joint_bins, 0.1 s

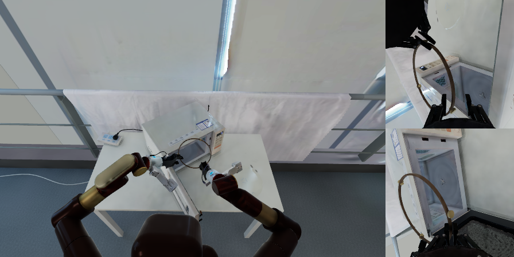R joints 53 44 -45 -128 139 -41 -80, 478 -98 294, 69 28 -67, -62 -24 -75, 6. L joints -70 45 58 -107 19 -5 -57, 514 21 303, 49 -62 -62, -23 59 -77, 34. Camera -52 -39 1168, 68 -1 -74, 0 -100 2

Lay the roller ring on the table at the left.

131 129 125 128 132 126 131 0 128 128 128 128 128 128 128 121
